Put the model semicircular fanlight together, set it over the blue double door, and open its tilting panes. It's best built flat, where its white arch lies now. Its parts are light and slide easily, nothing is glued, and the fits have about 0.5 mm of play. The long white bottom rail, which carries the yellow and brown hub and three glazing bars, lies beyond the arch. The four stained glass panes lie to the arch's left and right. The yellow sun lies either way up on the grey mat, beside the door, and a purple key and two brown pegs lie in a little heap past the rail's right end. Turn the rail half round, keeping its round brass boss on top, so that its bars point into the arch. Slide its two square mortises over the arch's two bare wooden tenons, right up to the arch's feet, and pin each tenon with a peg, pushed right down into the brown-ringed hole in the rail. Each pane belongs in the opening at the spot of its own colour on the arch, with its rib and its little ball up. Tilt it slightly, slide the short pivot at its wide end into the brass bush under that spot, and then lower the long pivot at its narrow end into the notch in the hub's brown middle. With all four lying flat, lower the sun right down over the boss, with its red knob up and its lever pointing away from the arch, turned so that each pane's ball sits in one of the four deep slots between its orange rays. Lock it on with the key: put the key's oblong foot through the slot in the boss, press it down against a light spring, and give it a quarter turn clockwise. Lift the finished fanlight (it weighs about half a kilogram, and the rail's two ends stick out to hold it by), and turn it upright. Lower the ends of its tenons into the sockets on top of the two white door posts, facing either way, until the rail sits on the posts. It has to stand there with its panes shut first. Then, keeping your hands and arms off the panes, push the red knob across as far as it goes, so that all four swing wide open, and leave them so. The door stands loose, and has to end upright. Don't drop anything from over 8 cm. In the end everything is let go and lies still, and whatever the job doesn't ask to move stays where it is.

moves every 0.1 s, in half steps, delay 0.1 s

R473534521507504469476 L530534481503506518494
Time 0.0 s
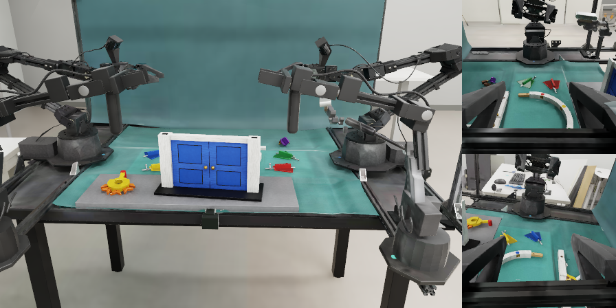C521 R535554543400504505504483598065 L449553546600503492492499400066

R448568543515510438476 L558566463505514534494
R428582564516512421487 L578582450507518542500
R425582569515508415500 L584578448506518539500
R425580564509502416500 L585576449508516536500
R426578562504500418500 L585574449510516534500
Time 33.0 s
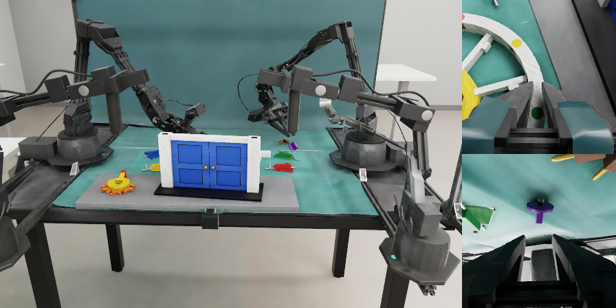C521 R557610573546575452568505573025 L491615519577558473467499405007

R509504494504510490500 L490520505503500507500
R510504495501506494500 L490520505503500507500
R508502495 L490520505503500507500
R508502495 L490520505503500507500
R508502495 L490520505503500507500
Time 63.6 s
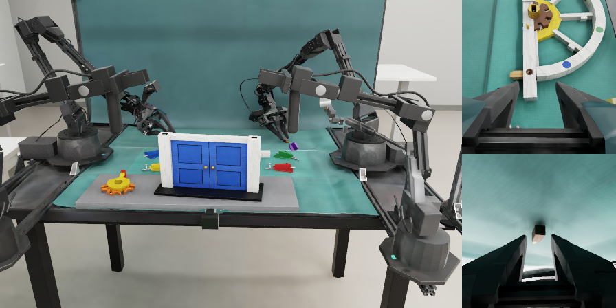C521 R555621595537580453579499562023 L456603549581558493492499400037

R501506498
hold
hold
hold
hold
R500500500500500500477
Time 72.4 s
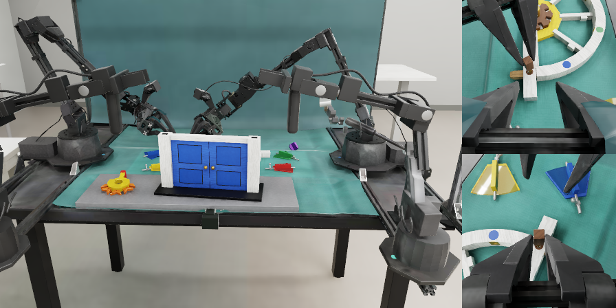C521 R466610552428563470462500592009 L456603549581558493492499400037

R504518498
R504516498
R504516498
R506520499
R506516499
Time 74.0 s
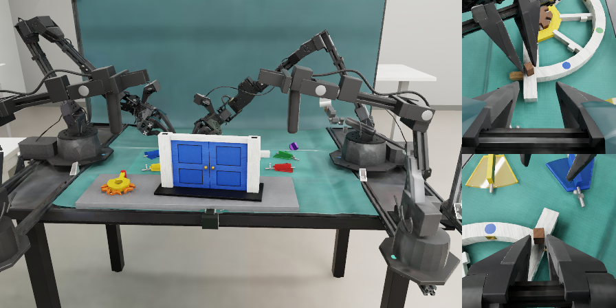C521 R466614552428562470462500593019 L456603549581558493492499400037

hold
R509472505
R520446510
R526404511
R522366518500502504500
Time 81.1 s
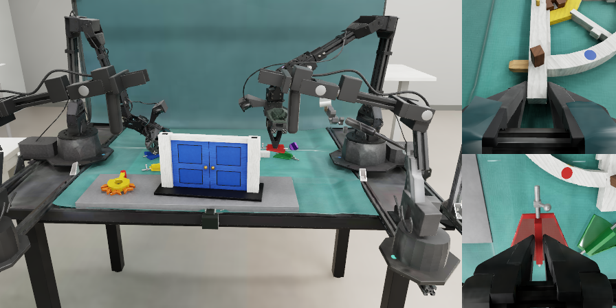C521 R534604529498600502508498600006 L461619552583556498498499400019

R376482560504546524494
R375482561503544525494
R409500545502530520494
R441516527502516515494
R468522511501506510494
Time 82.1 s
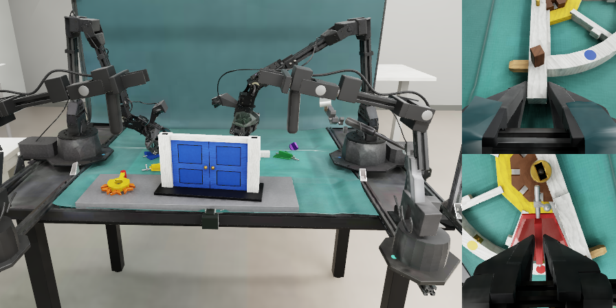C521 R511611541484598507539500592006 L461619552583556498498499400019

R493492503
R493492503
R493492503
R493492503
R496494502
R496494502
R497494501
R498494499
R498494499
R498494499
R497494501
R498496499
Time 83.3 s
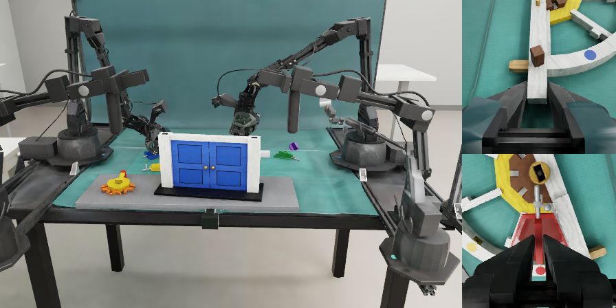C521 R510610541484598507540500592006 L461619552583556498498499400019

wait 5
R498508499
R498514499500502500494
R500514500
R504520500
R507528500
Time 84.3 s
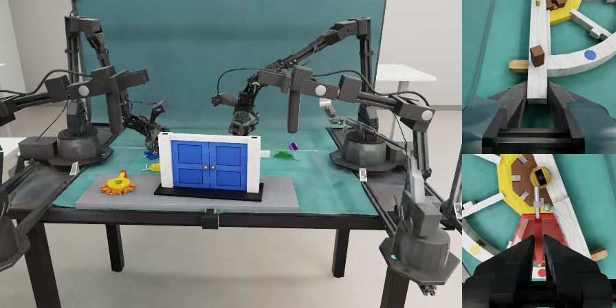C521 R509610541481598507541501591006 L461619552583556498498499400019

R508526498
R512528500500500493494
R513530501501500491494
R516530501501500491494
R515526502501500491494
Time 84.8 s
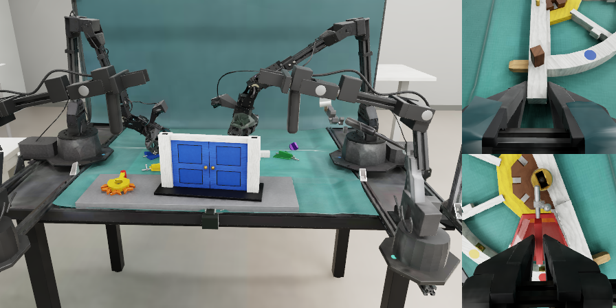C521 R509612541481598507541501591006 L461619552583556498498499400019

R513522501500500493494
R514522500500500493494
R514520500500500493494
R514520500500500493494
R514520500500500493494
R512514500
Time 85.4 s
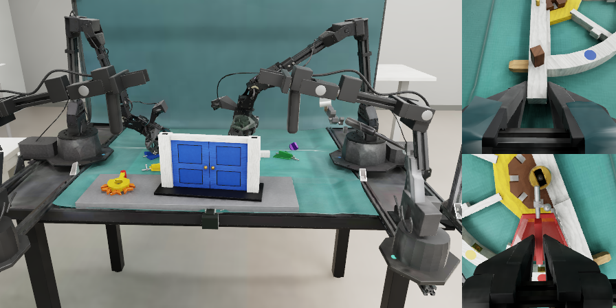C521 R509613541483598508541500591006 L461619552583556498498499400019

R507508500
R503504499
R502504501
hold
hold
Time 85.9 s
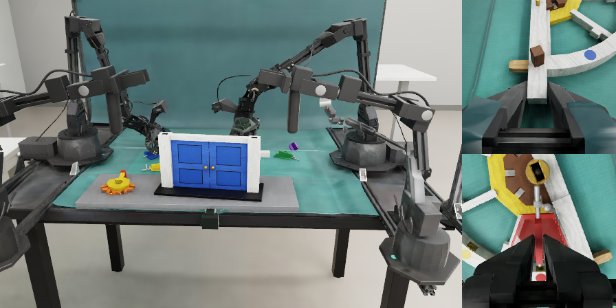C521 R511615541485599507541499591006 L461619552583556498498499400019

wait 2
R503500499501500498509
R503500499
R504502498
R504502498499498497500
R508502495498500496500
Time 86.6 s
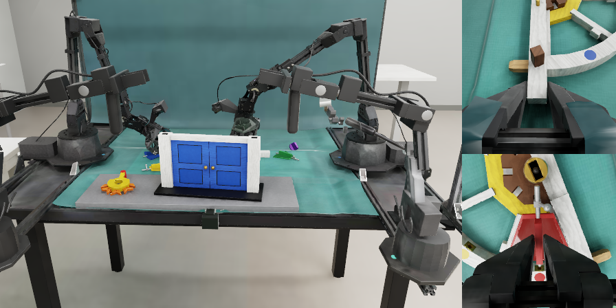C521 R511615542486599508541499591006 L461619552583556498498499400019

R510502495499500494500
R510502495497500493500
R511502493497500493500
R511502493497500493500
R509502494499498494500
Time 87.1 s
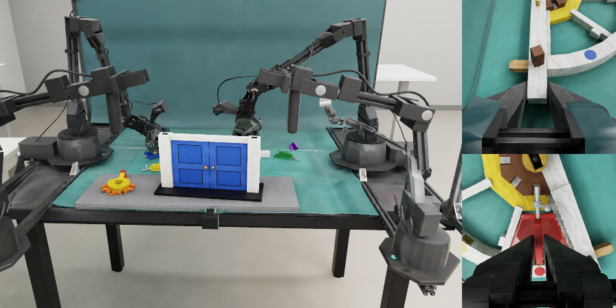C521 R513616541490599506542499591006 L461619552583556498498499400019

R508506495
R505508496
R505510496
R504512498
R505510496
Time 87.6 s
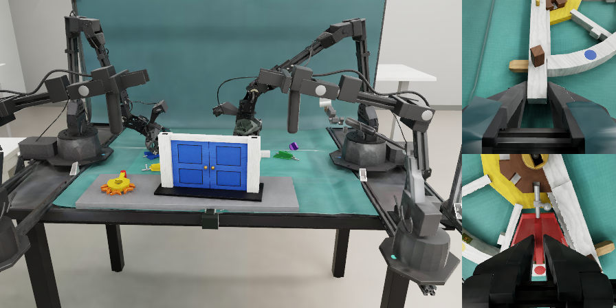C521 R514617540491599505541499591006 L461619552583556498498499400019

R504506498
R504504498
R504504498
R504504498
R505504496
R506504499
R504504498
R503502499500500500521
R500500500500500500521
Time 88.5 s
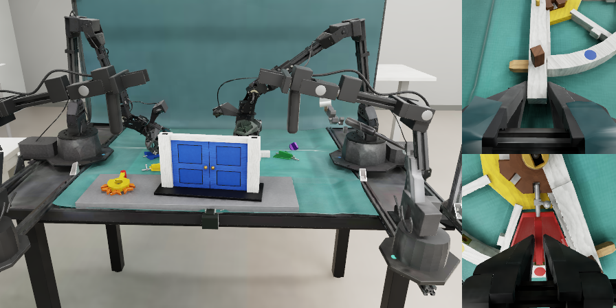C521 R514617540492600505541499591010 L461619552583556498498499400019

R500500500500500500513
hold
R499470502
R497438501
R519424507498508499500
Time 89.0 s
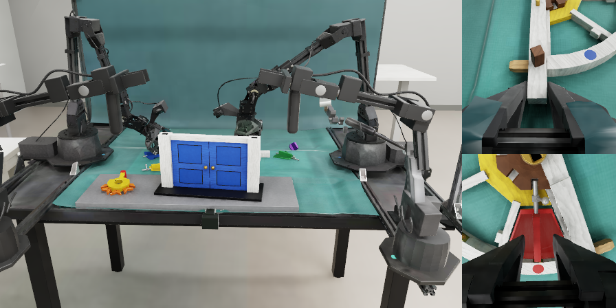C521 R516616540495600505541497591026 L461619552583556498498499400019

R537418513496514502500
R571444525494522501500
R601474534495530497500
R607488536495534497500
R602494533495534497500
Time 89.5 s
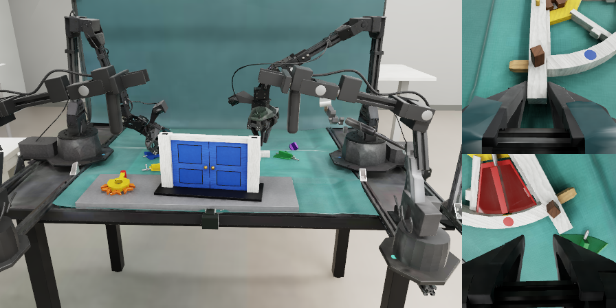C521 R531607544500600503552498585026 L461619552583556498498499400019

R585496526496530500500
R569498521496526500500
R544496516497520501500
R526494511498514503500
R510494506501508503500
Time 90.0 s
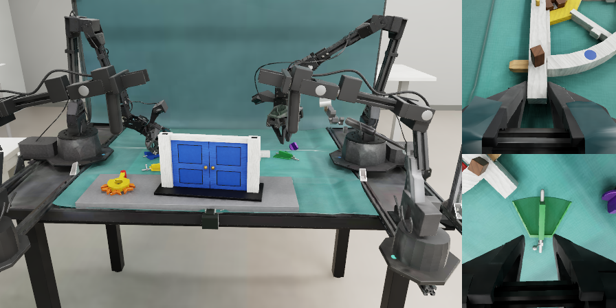C521 R548608549503600499566498575026 L461619552583556498498499400019

R502494504
R496494502
R496494502
R493494503
R493494503
R494496501
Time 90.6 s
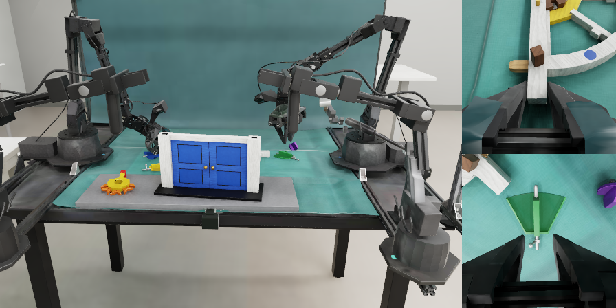C521 R549608549503600499568499573026 L461619552583556498498499400019

R494496501
R494496501
R494496501
R494496501
R496498502
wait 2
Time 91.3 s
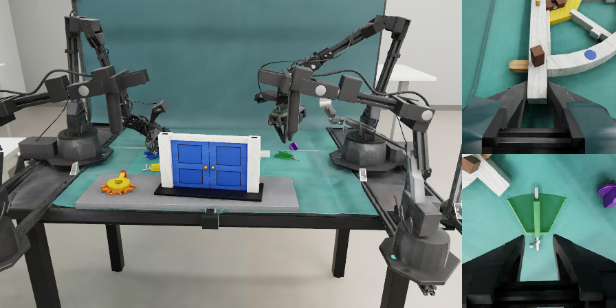C521 R549607549502600500569499573026 L461619552583556498498499400019

hold
R500518500
R500536500
R506544499
R511544497
R513540498
R513536498
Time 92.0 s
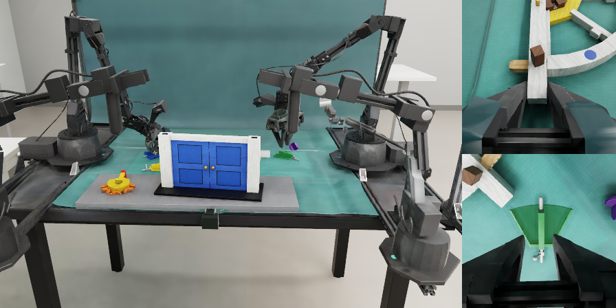C521 R547612550499600500569501573026 L461619552583556498498499400019

R514532497
R514524497
R515524498
R515526498
R515528498
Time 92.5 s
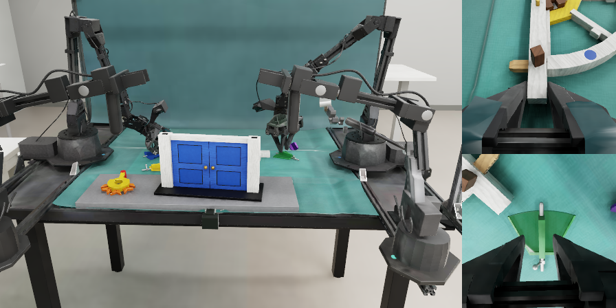C521 R547616550499600500569501573026 L461619552583556498498499400019

R517526496497500493500
R515520498
R515514498
R515512498
R515510498
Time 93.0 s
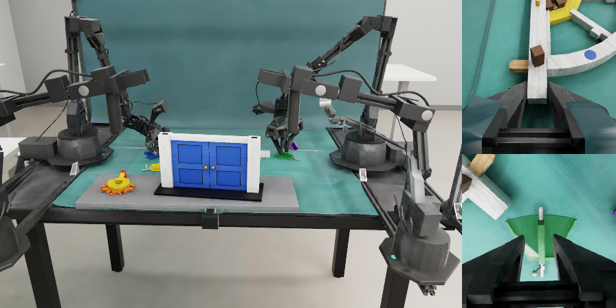C521 R547618550499600500569501572026 L461619552583556498498499400019

R514510497
R511508497
R508504498
R506502499
hold
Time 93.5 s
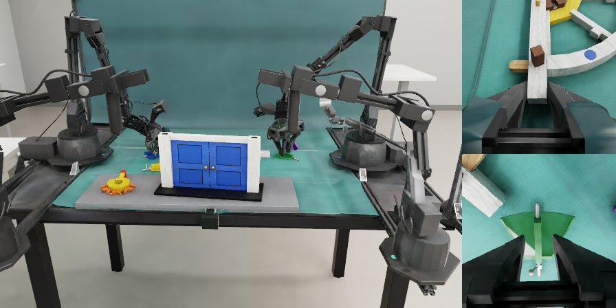C521 R549619550502600499569500573026 L461619552583556498498499400019

hold
hold
R500500500502500501473
R500500500502500501473
R500500500500500500486
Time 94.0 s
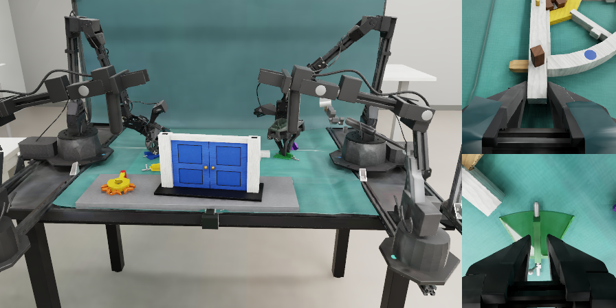C521 R549619550502600499569500573006 L461619552583556498498499400019

R500500500500500500494
R498500499500500500494
R498500499500500500494
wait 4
R500470500
R500440500
R486410500500490500494
R472398497501482503494
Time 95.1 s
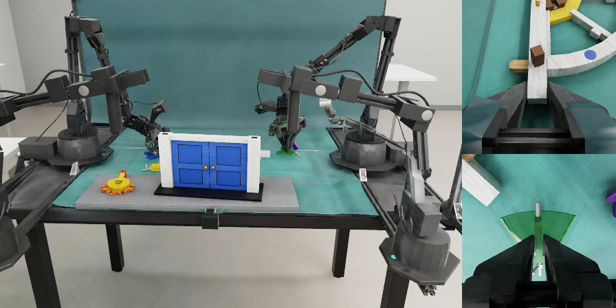C521 R550614549504600499568498573006 L461619552583556498498499400019

R444428489502452497494
R418458480503426492494
R404482473502412489494
R399488473500410488494
R395488473499408490494
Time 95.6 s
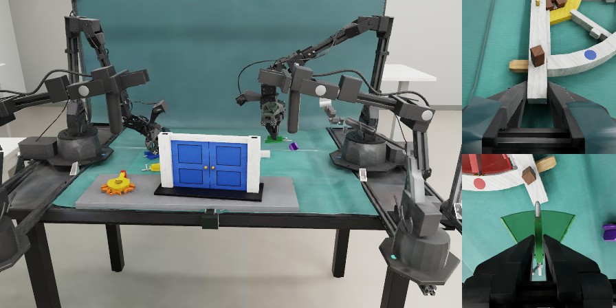C521 R537604546511599503528494596006 L461619552583556498498499400019

R391486470500410493494
R390484469500410493494
R388484468500410493494
R385482469499408494494
R381482469499410494494
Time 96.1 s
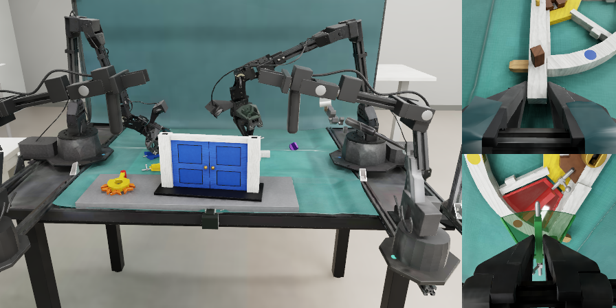C521 R514604541516598512457496590006 L461619552583556498498499400019

R380480466499410497494
R378478465499410497494
R406492470500432500494
R434506478499456502494
R463514487500478504494
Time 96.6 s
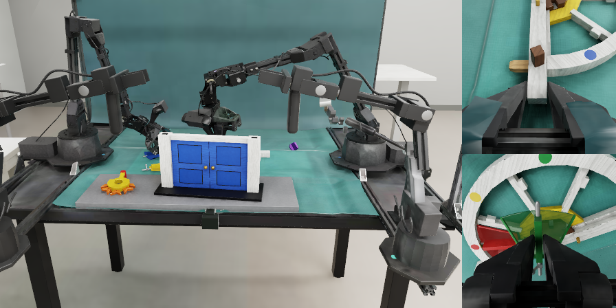C521 R492606535512597520412502547006 L461619552583556498498499400019

R479514492499490506494
R486506492499496506494
R493500493499498506494
R497494493
R497488493
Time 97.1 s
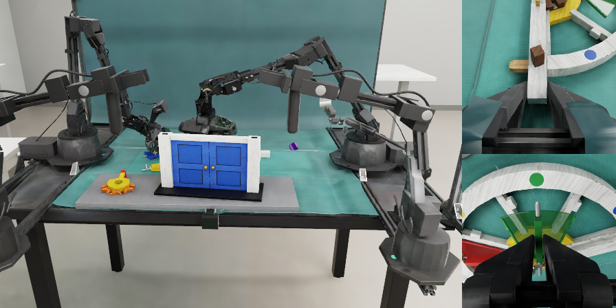C521 R489611534510597521409501541006 L461619552583556498498499400019

R497484493
R497482493
R497482493
R495482492
R495482492
R496484495
R497484498
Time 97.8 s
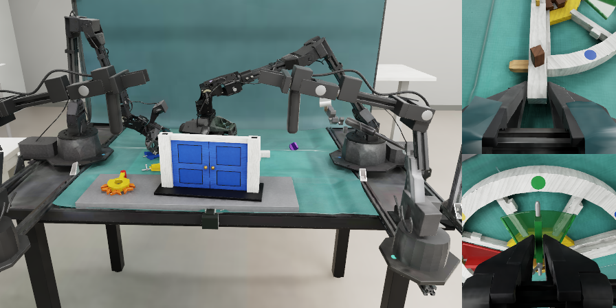C521 R489612534510597521409501541006 L461619552583556498498499400019

R496486500
R497490501
R498494499
R497496501
hold
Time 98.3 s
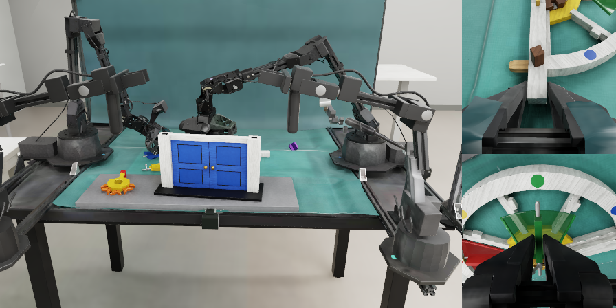C521 R489610534509598520409500541006 L461619552583556498498499400019

hold
R498506499
R498514499
R500516500
R502522501
R506528501
R509530501
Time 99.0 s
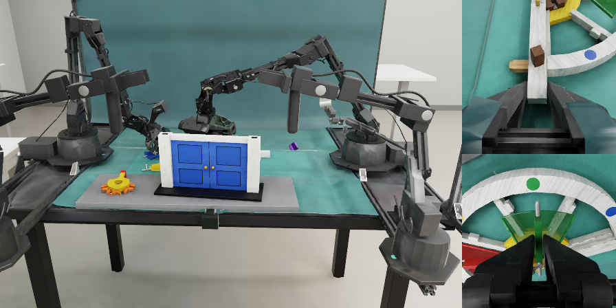C521 R487610533506598520409498541006 L461619552583556498498499400019

R507530500
R508528498
R508528498
R508528498
R508528498
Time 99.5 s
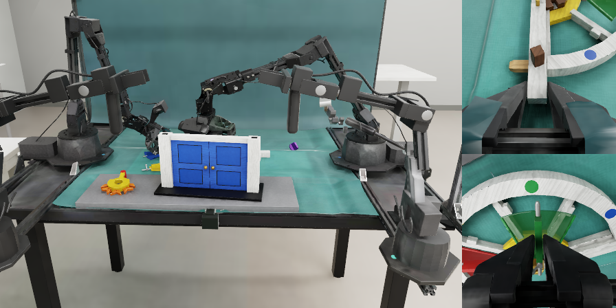C521 R487611533506598520409497541006 L461619552583556498498499400019

R510528499
R509526501
R509524501
R507520500
R506512499
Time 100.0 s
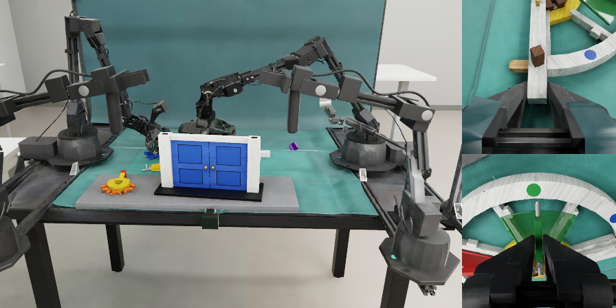C521 R488613533507598520409499541006 L461619552583556498498499400019

R503506499
hold
hold
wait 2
R500500500499502502509
R498500499
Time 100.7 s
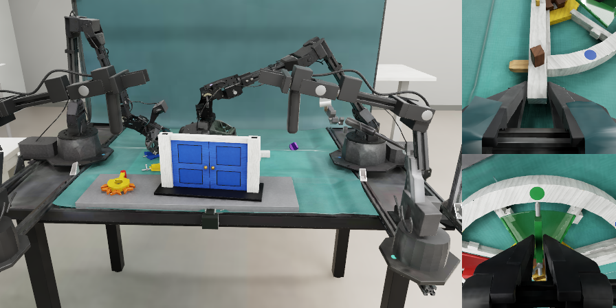C521 R488615533508598520409500541006 L461619552583556498498499400019

R498502496
R497502493497500501500
R496502488493500503500
R492502486491500504500
R492504486491500504500
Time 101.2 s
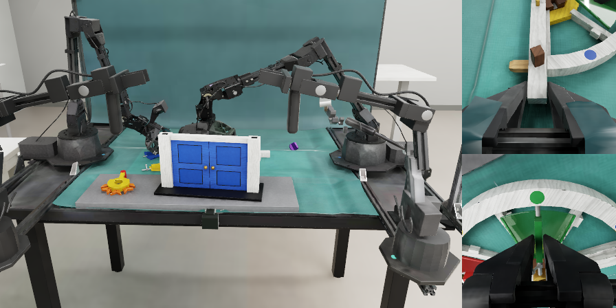C521 R488615532508598518409500542006 L461619552583556498498499400019

R494504487493500503500
R495504490493500503500
R495506490493498503500
R495508492
R497510493
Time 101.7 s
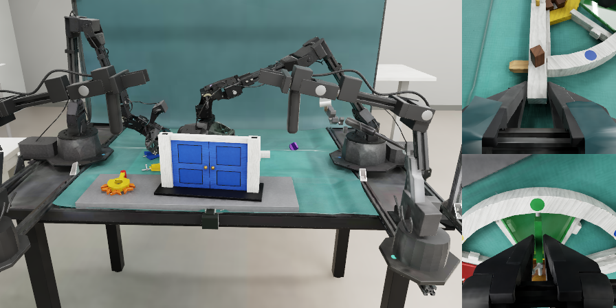C521 R487616530506599514409499541006 L461619552583556497497499400019

R499510494
R499512494
R499512494
R499510494
R499506494
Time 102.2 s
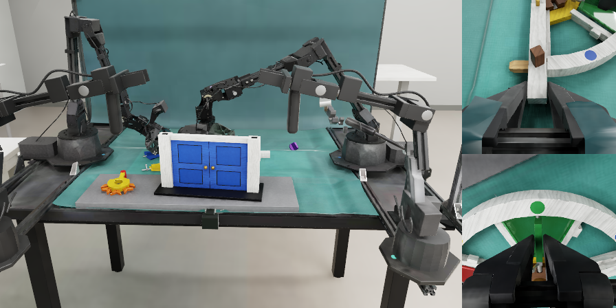C521 R487617530506599514409499541006 L461619552583556497497499400019

R499506494
R499506494
R499506494
R499506494
R499506494
R499502497500500500531 L500500500500500500520
R500500500500500500531 L500500500500500500520
R502500501500500500520 L501500498500502500513
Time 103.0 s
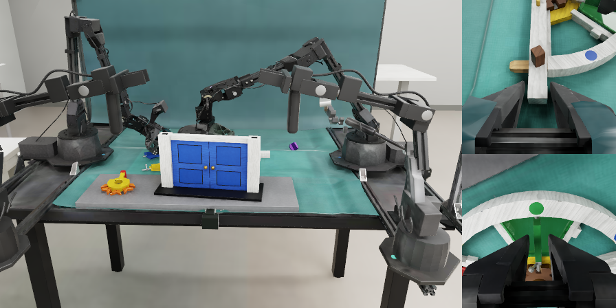C521 R486617530505599514409499541033 L461619552583556497497499400036

hold
R503470502 L488482500
R503442502 L476464501
R521424511502510513500 L470426503
R532412517504520531500 L473402502
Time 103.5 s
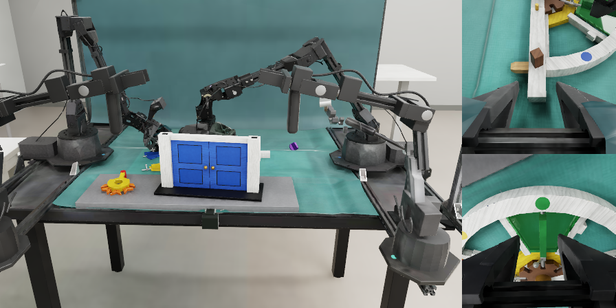C521 R488615530508599514409501542037 L459615552583556497496499400037

R564438530501534552500 L461430506495488523500
R587470535497542566500 L450470509489476548500
R596490538485544573500 L449494506483468562500
R597496541477542575500 L454500502480466567500
R596500543469544570500 L458500503479466569500
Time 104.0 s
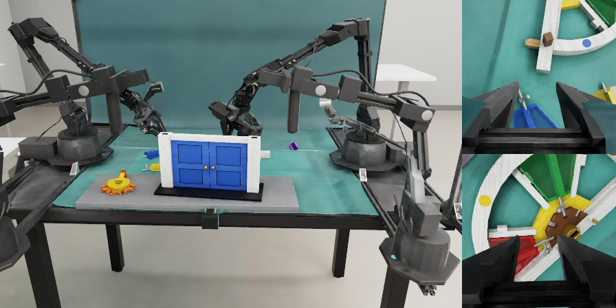C521 R505607536470595513432470567037 L448606554563578503514493401037

R594504546463544567500 L463498503481466568500
R591506542455544561500 L470498503484468563500
R590506537451542557500 L476498504486470557500
R579506535450542547500 L482496506489476548500
R573508531451538541500 L490494505491480537500
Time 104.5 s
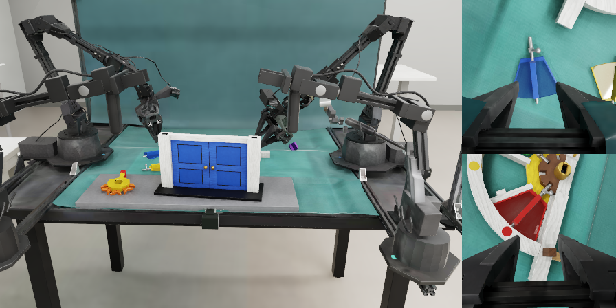C521 R525607545431573504478474594037 L439608554517598501541494409037

R559510522461528530500 L497494505494488525500
R551510517467524522500 L500494504497492517500
R533510511477518514500 L505494503499494509500
R524508508483512508500 L507492504
R514508504491506504500 L509492505
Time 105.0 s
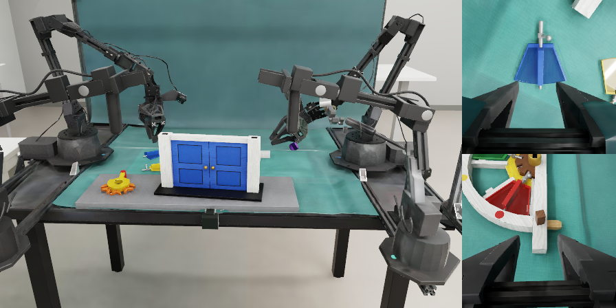C521 R536607549418557502500497600037 L436609554500600498548499412037

R509508505 L510492504
R505508503 L510492504
R505510503 L508492503
R505510503 L505496503
R505510503 L503498502
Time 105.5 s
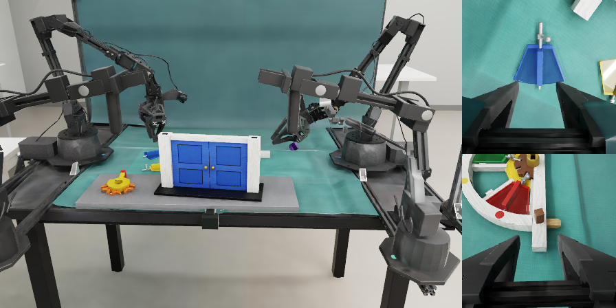C521 R536607549417555502502499600037 L437608554500600498549499413037

R503510502
R503506499
hold
hold
hold
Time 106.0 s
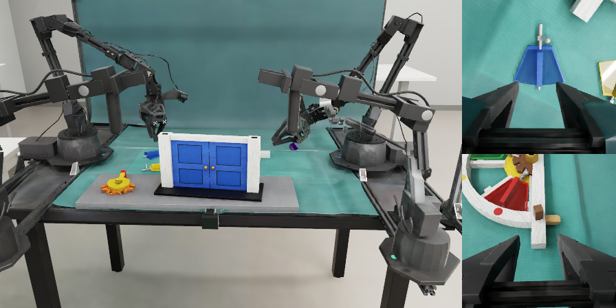C521 R537608549417556502502500600037 L437608555500600499549498413037

hold
R493514500 L498522499500502500490
R486526500 L499542497498504499490
R487522499 L495540497500504500494
R483520497 L489540495
R480520495502498501500 L486540496498504503500
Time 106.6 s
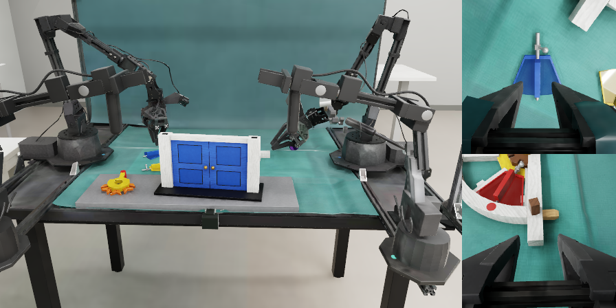C521 R536613550418558503504501600037 L439612555502600499549498413029

R478516494 L484538495498504503500
R480510495 L487532494
R482506496 L486528496
R482504496 L486526496
R484500495 L486520496
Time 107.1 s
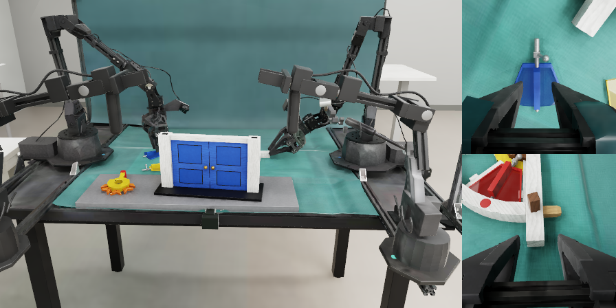C521 R534617550419558503505501600037 L439618555502600498548497412029

R483500494 L488516497
R482504496 L486510496
R481504493 L486508496
R484498492 L486508496
R490496494 L485508498
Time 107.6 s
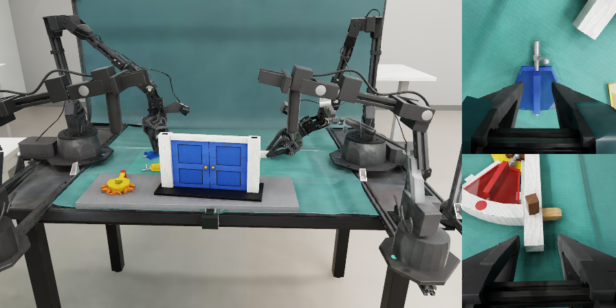C521 R532619551418558504505501600037 L439620555502600498548497412029

R493496493 L488506497
R494498494 L492502497
R493498493 L498500499
R494496494
R496496495
